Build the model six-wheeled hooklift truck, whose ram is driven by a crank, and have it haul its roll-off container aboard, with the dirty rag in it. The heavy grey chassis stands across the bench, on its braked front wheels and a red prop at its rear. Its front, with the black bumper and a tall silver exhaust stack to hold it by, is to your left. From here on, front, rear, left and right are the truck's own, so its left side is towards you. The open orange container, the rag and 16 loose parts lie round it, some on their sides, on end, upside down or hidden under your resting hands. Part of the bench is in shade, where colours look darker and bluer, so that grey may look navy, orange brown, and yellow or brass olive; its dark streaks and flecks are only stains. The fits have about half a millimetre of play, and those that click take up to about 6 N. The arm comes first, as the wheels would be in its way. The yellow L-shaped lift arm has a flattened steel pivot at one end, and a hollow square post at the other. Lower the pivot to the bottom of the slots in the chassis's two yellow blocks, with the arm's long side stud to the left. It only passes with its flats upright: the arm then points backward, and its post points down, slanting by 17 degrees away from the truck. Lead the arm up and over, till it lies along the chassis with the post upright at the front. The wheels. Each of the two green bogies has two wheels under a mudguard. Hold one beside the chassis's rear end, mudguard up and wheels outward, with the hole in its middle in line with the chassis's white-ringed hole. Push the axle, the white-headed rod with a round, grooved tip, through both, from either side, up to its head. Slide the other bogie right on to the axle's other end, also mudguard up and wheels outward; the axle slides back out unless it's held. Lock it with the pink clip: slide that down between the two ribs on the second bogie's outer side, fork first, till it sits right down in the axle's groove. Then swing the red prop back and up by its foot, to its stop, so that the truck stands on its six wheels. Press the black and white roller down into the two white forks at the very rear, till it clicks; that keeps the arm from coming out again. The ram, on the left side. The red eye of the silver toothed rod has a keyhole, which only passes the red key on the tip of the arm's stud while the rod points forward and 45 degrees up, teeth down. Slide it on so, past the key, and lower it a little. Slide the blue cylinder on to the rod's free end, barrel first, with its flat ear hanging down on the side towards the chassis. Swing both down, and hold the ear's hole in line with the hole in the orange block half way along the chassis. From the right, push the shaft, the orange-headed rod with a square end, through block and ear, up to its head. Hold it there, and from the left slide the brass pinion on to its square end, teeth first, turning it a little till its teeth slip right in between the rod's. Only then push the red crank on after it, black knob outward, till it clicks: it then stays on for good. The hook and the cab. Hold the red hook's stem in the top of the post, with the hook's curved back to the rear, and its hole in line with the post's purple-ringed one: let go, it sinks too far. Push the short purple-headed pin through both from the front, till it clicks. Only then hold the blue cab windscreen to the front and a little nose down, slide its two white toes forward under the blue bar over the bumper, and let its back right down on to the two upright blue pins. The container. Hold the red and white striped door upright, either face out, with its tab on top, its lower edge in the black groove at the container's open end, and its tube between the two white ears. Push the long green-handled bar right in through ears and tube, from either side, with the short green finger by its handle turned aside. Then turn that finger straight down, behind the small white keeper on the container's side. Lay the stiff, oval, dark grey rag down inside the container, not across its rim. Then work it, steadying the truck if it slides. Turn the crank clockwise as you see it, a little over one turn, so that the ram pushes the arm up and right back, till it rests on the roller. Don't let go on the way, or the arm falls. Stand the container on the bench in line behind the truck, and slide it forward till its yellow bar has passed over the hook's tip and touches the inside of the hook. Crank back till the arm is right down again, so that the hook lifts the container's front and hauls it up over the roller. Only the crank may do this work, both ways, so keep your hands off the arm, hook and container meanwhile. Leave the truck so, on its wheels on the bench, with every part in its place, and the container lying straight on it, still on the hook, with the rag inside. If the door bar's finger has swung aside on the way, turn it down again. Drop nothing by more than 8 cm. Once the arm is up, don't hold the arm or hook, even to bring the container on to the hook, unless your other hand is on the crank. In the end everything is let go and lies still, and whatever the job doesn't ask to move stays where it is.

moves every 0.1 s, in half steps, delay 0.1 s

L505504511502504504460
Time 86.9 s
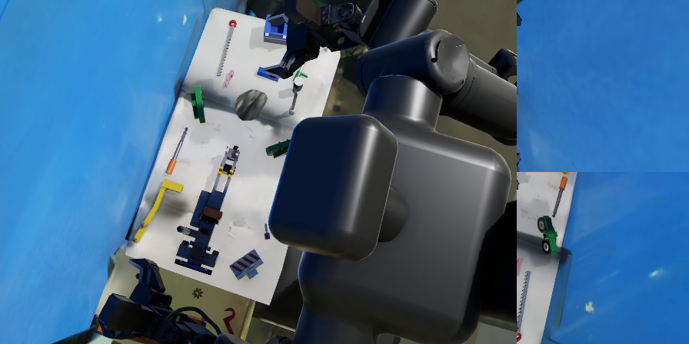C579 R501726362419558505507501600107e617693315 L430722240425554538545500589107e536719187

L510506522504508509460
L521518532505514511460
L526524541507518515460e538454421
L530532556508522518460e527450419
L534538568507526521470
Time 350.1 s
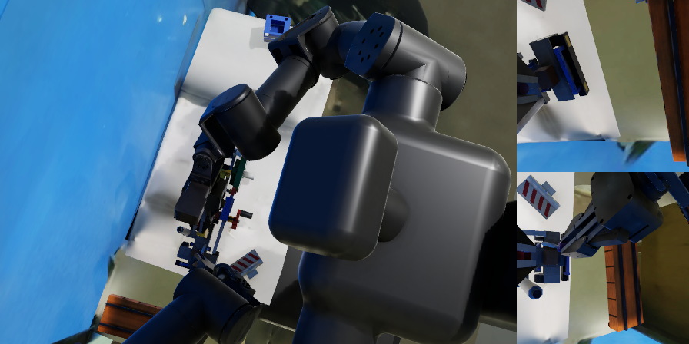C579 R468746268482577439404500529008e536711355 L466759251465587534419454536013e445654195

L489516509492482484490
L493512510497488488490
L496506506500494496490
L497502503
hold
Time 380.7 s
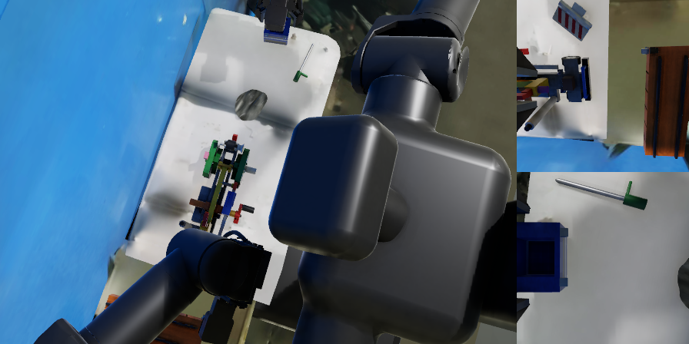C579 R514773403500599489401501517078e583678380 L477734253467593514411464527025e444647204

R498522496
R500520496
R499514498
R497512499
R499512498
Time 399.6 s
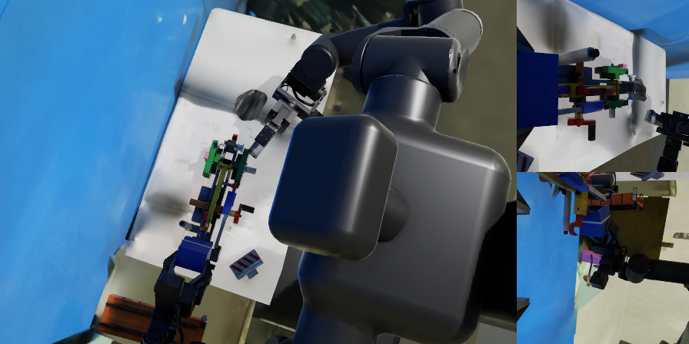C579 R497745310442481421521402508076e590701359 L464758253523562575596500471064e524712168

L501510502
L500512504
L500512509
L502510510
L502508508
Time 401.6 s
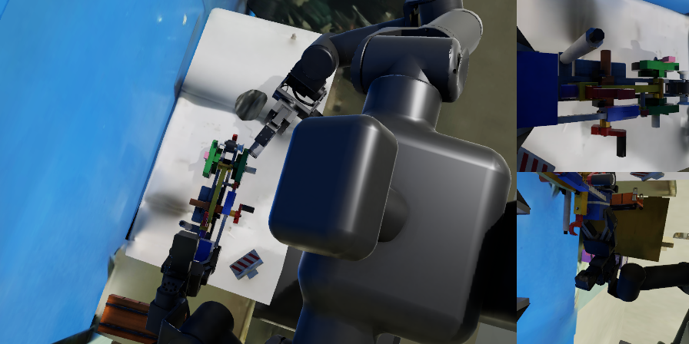C579 R497745310442481421521402508076e590701359 L465765257514587548596500471064e518714171

L500500500500500500490
hold
hold
hold
hold
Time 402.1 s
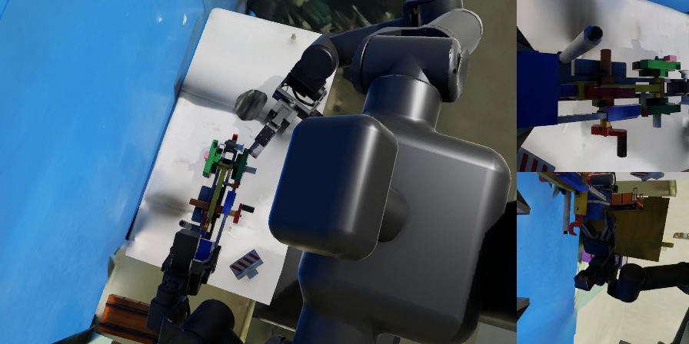C579 R497745310442481421521402508076e590701359 L465765257514587547596500471064e517714172

L500502500498500501490
L501504502496500500490
L501506502494500501490
L502508504
L501510502
L501514502
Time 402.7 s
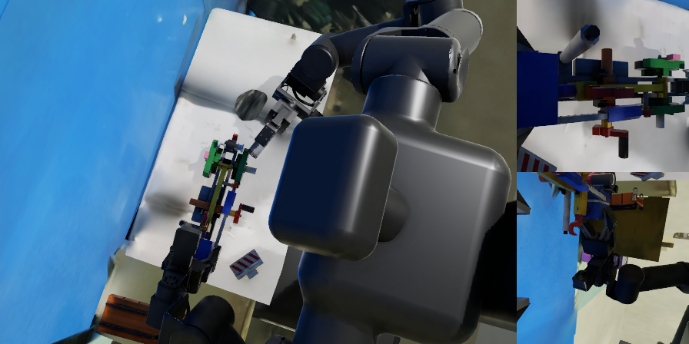C579 R497745310442481421521402508076e590701359 L465766257514588545595500470064e516715172

L501514502
L500512500
L500500500500500500490
L500500500
L500492500
L500492500
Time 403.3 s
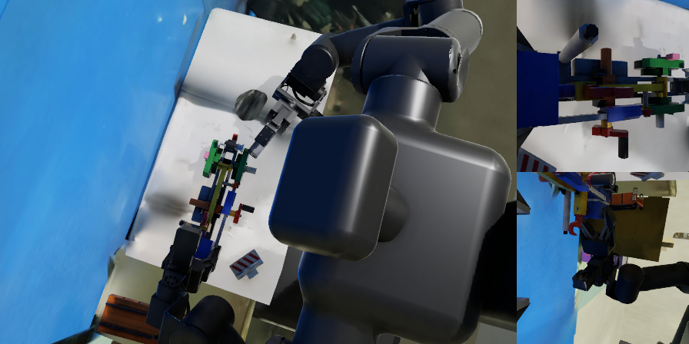C579 R497745310442481421521402508076e590701359 L465766257514588545595500470064e516715172

L500494500
L500494500
L500494500
L499494503
L499494503
L499494503
L499494503500500500514
L499494503500500500514
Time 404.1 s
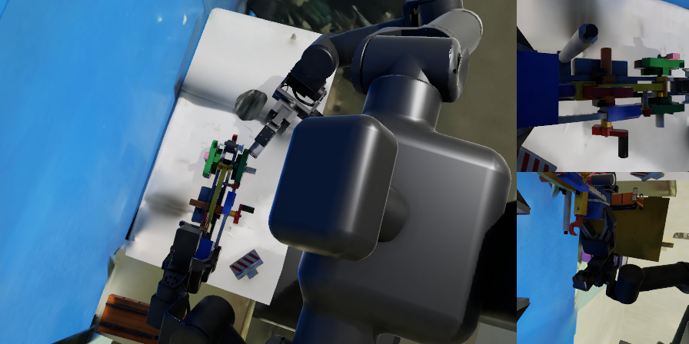C579 R497745310442481421521402508076e590701359 L465765257514588544595499470065e516715172

L499496503501500502511
hold
hold
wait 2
L498496496
L497490495
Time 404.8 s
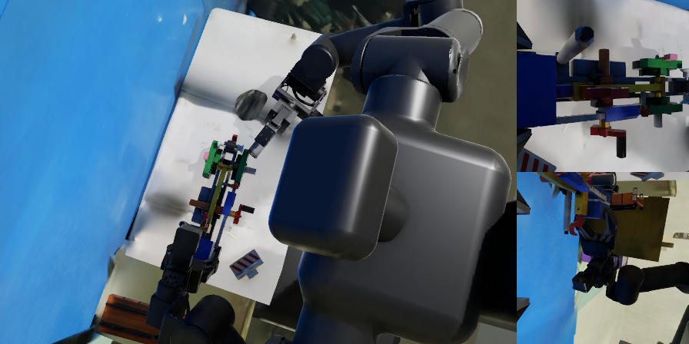C579 R497745310442481421521402508076e590701359 L465765257514588545595501470076e516714172

L496476486
L494464478
L490454474
L489448472
L500452476505488502519
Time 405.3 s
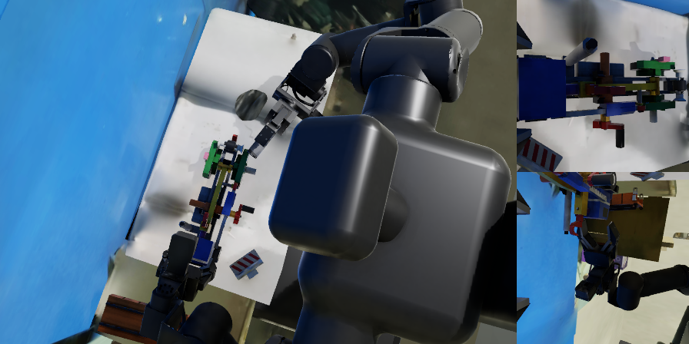C579 R497745310442481421521402508076e590701359 L464755253514588545595500470076e519712168

L510460480512478503519
L527454468520466504513e600474474
L530444455522456505500e637462481
L531448429524448504500
L524454410527442505500
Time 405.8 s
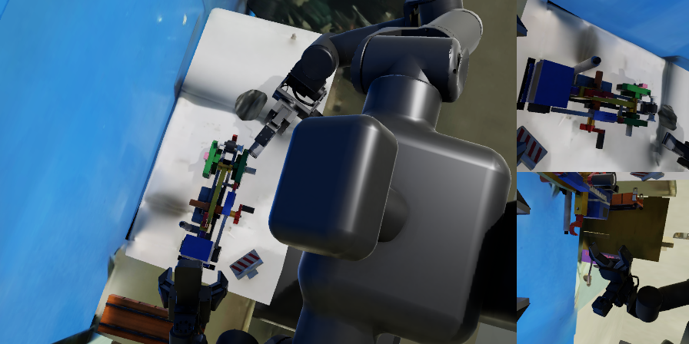C579 R497745310442481421521402508076e590701359 L468741244491578562600509503094e542704167

L509482390524438504500
L495504383522438505500
L478534389517434503500e584446554
L466554401512432501500e545468535
L460570428509438500500
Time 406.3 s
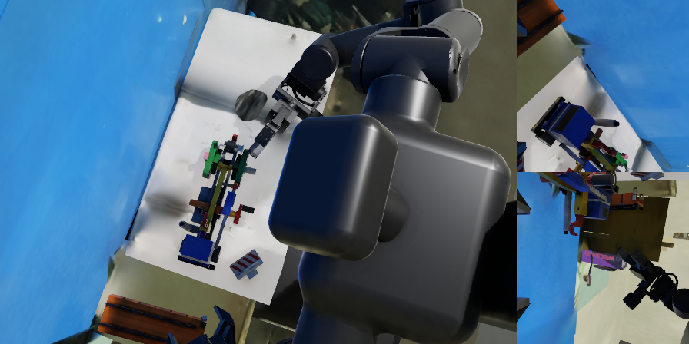C579 R497745310442481421521402508076e590701359 L464743219450563559581508559094e574692181

L449576446512436501500
L447574476513442500500e483528510
L452572491512448501500e476532505
L460560505512460501500
L467550511509468500500
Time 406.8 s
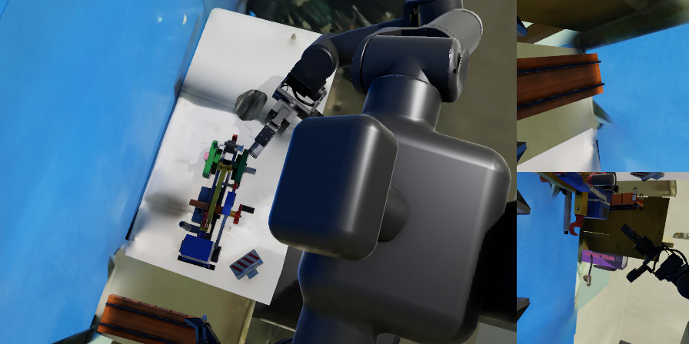C579 R497745310442481421521402508076e590701359 L451761210425558532541503591094e573697187

L474532510507476501500e480522500
L484522512506484499500e483512488
L492512506502494499500
L498504505
hold
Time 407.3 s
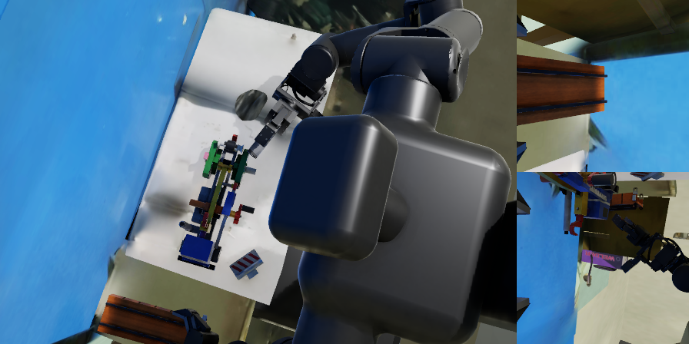C579 R497745310442481421521402508076e590701359 L447765211421557523528500596094e569701187

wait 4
L509526500
L518548501500498500500
L503544503e480504472
L483528506e465512457
L472516511
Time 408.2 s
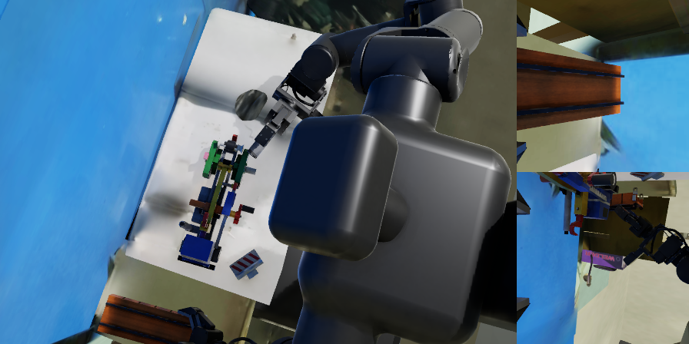C579 R497745310442481421521402508076e590701359 L447773211421557522527500596094e566702184

L473516513
L477512508e466510469
L484510503e467502456
L491506504
L494504505
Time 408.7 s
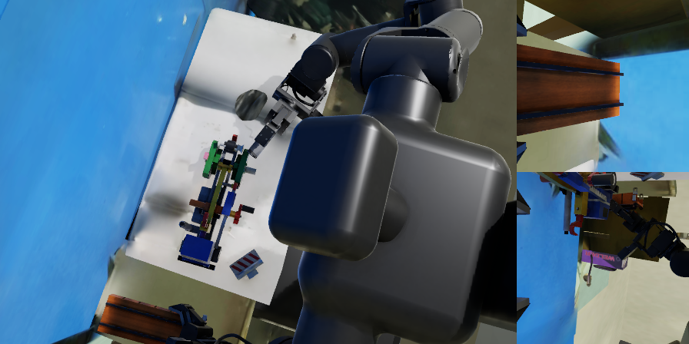C579 R497745310442481421521402508076e590701359 L443776213421557523528500596094e559705178

L496500502499500503460e486496480
L497500499498500501460e488494479
L502502499500502500460
L503502501502500499460
L502502499500500500460
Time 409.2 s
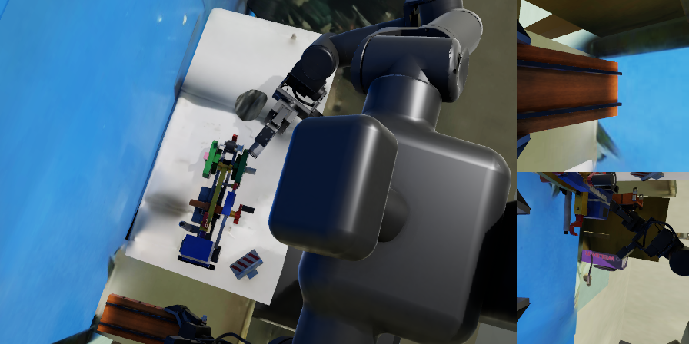C579 R497745310442481421521402508076e590701359 L442776214420556523528500596082e557704175

L502502499499500498460
L502492499
L502482499
L499456498
L497436497e501470460
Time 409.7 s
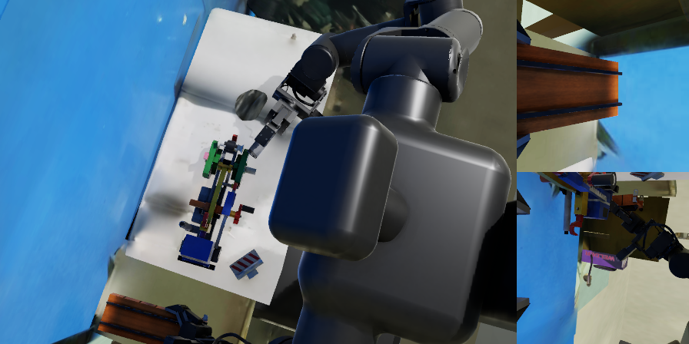C579 R497745310442481421521402508076e590701359 L443773214422558523528500596082e558703174

L497454497e495476465
L500484500
hold
hold
hold
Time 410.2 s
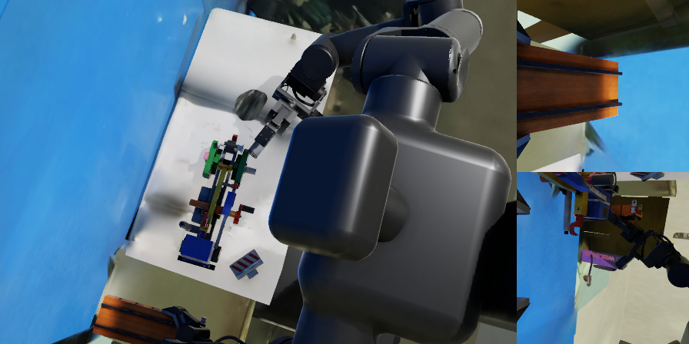C579 R497745310442481421521402508076e590701359 L442767214421557523528500596082e558700170

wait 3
R491494491494502492517 L510486513510500493490
R483490482489502481517 L521474526522500485490
R471480470482502471512 L529456544535502484490
R462474465477502464500 L536446558541504483490
R460474461475502461500 L538438573547508483490e510478484
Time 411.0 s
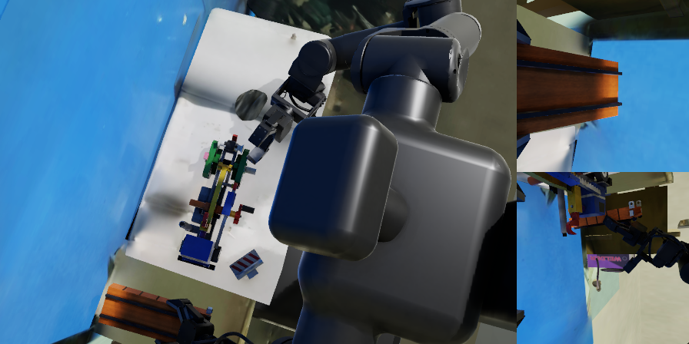C579 R492742304436485425499402521094e589703357 L449759223429559539528474592082e560698169

R459476459475502461500 L538432584552510483490e502480479
R465482463479502468500 L538434586548514480490
R472486469484502474500 L537434589547518478490
R481492478489502481500 L530430590547520478490
R487494482492500488500 L528432590545520477490
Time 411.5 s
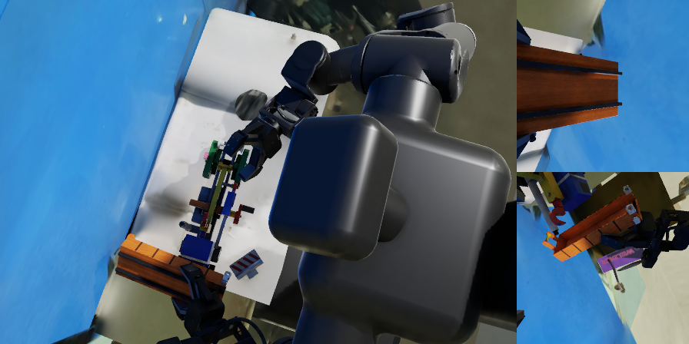C579 R484738296431492429472412537094e588706354 L460742247448546572528429565082e558697167

R493498490496500495500 L532438593542518472490
R497496497 L538446597541516464490
L548466599532512454490
L555480600522510448490
L559494594511510448490e466536527
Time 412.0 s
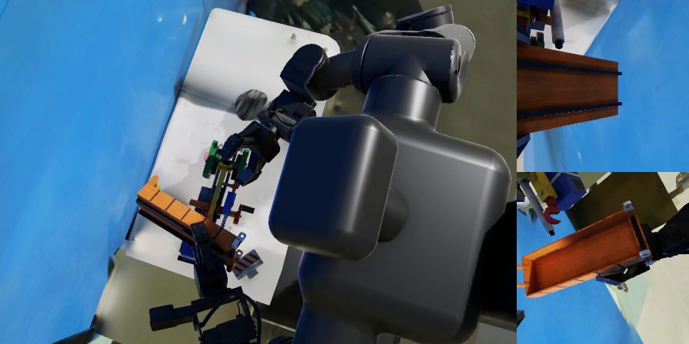C579 R483738295430492429470413539094e588706353 L472731272473535590501407537082e550706171

L559506585502510451490e467532524
L553514568497510460490
L544512557498508468490
L527510540499504478490
L518504529500502485490e485508505
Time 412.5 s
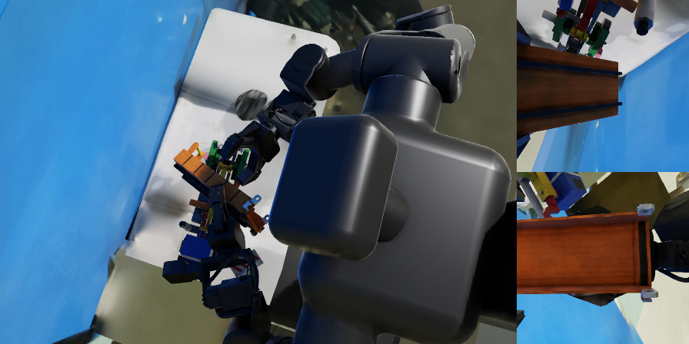C579 R483738295430492429470413539094e588706353 L484734288493543590473412540082e545713177

L509502514500500491490e487502495
L504502505
hold
hold
R488498484499498498500
R477498469
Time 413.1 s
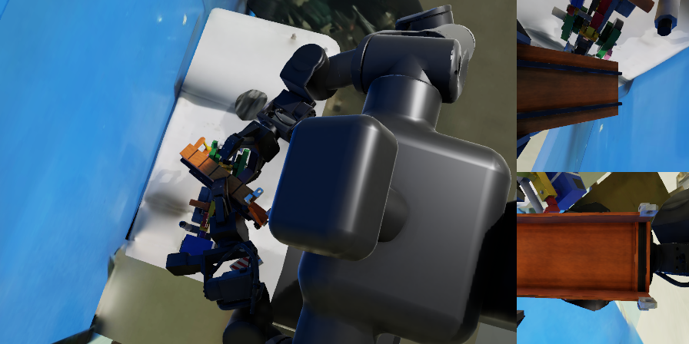C579 R481738293431492428469413539094e587707352 L485734290495543590469413540082e543713178

R474496468
R478494475
R483496482
R487496486
R493498490
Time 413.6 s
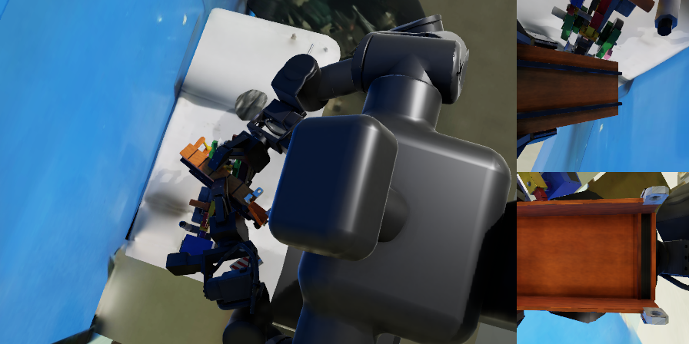C579 R477737288431492428469413539094e584710350 L485734290495543590469413540082e543713178

R495500494
R498500496500498500460
R499502498500498500460
R500502500500500500460
R500502500502500499460
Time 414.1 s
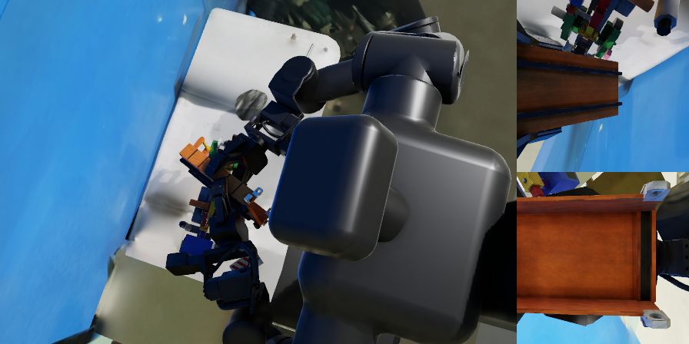C579 R476737287431492428469413539082e583711349 L485734290494543590469413539082e543713178

R500502500502500499460
R500502500500500500460
hold
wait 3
L500500500500500500514
L500498500500500500505
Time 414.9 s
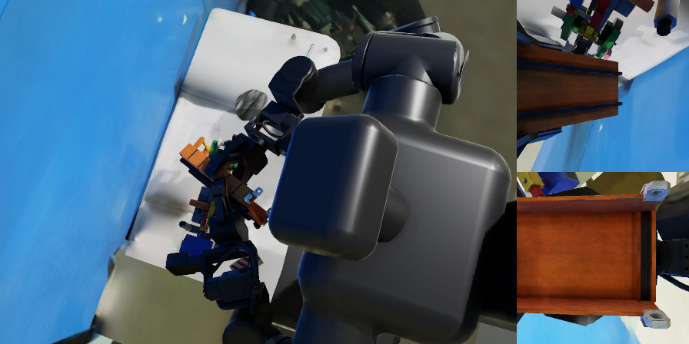C579 R476737287431492428469413539082e583711349 L485734290495543590469413539082e543713178

hold
hold
hold
hold
L500498496
L500496491
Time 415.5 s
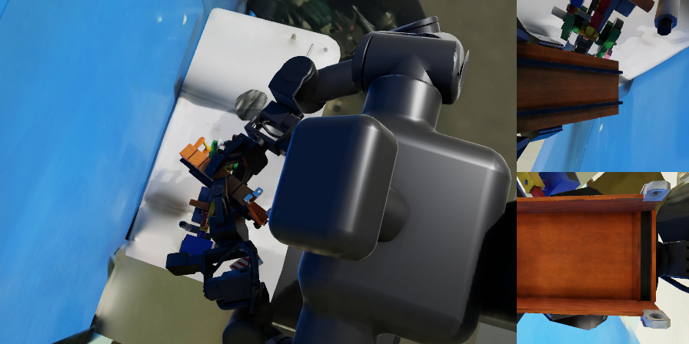C579 R476737287431492428469413539082e583711349 L485734290495543590469413539087e544712176

L500484462
L503472439
L503466421
L504464412e509432419
R519496507507504490490 L498478428498498510500e511440438
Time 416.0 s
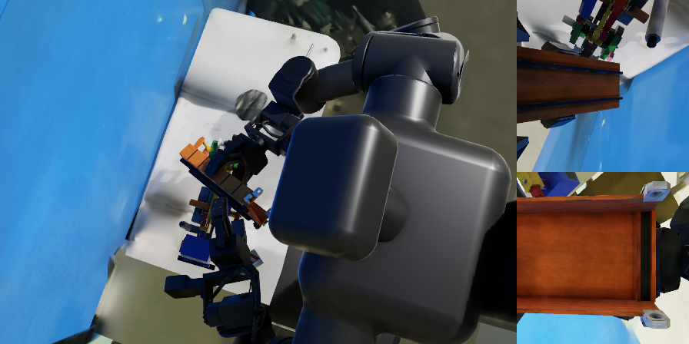C579 R476737288431494428468413538082e588707351 L486726273494542591470413538087e546704166

R538490516512506479490 L493492451494498516500
R565496527520508467490 L479498450495496522500
R577508539525510460490 L466500441496496528500
R588524548528512452490 L466508445494494525500
R591536555532514446490 L467510456496494520500
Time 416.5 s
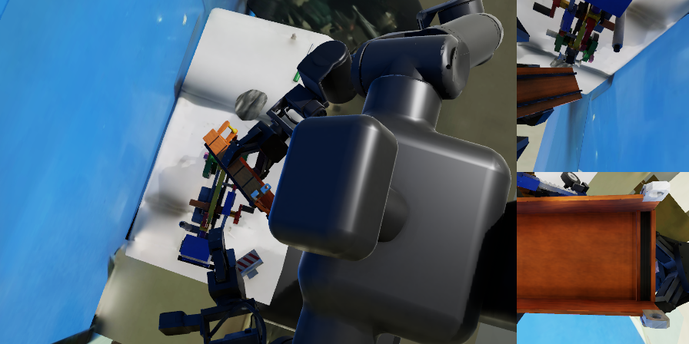C579 R490740297428530437445420525082e602693354 L480725261483542589486410541087e550695159

R590544557531514444490 L477508469498496514500
R586548557531514444490 L483508477498498510500
R580556558532516446490 L491504489
R572560557533516447490 L495504494
R564568552532514446490
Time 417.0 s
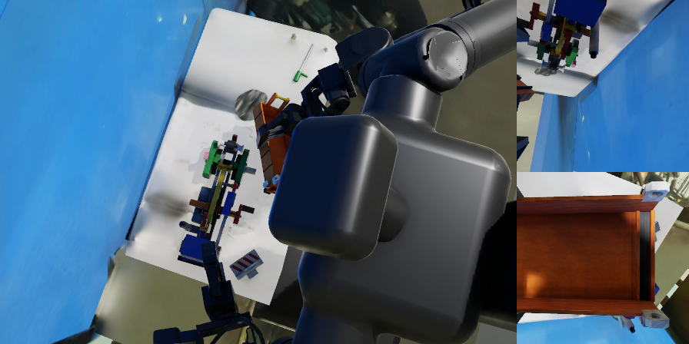C579 R512756315451579465413452514082e613679354 L477726257479542588492409541087e551693158

R555572547530514446490
R535572539527514454490
R523574531526512457490
R509566520521510464490
R494556511516508473490
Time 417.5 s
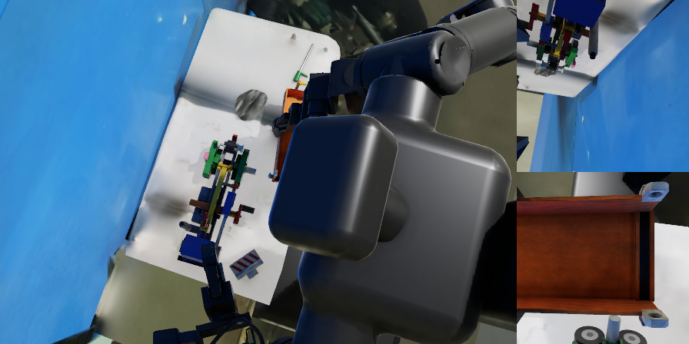C579 R523775326489599493402491517082e608691350 L477726257479542588492409541087e551693158

R491542504511506482490
R489530501508504488490
R495514498504502494490
R495504498
hold
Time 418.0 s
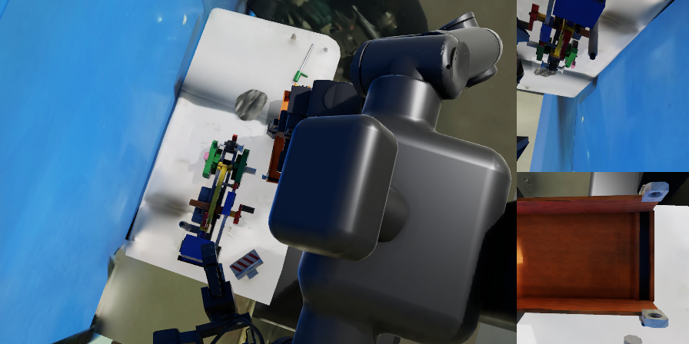C579 R522781327499600500402500520082e601702346 L477726257479542588492409541087e552693158

hold
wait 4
R502504499
R502508499
R500508500
R499508498498500501490
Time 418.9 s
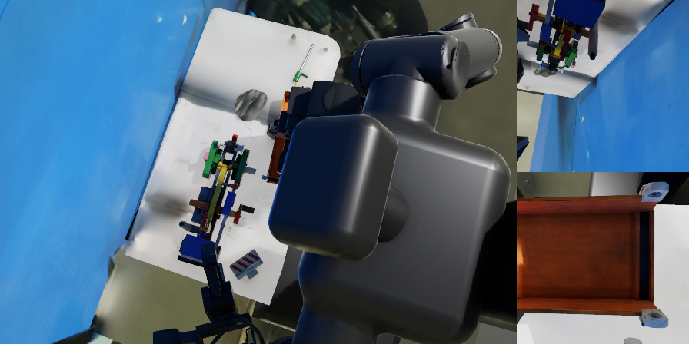C579 R522782327500600500402500521082e600702345 L477726257479542588492409541087e552693158

R499508498
R500508500
R500508500
R498508501
R499510498
